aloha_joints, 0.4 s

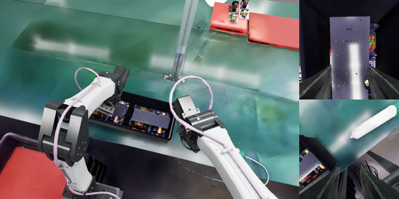R joints 33 89 73 -68 14 73, 268 -110 161, 20 -17 -97, -65 -76 -1, 38. L joints -3 110 77 -58 -21 -90, 348 272 82, 2 37 -93, 100 -6 -1, 62. Camera 53 4 814, 45 11 -89, 23 -97 0
[-0.053, 1.918, 1.343, -1.004, -0.374, -1.571, 0.69, 0.568, 1.560, 1.269, -1.192, 0.251, 1.266, 0.42]

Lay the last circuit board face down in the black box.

[-0.049, 1.945, 1.290, -0.899, -0.367, -1.576, 0.24, 0.568, 1.560, 1.269, -1.192, 0.249, 1.266, 0.43]
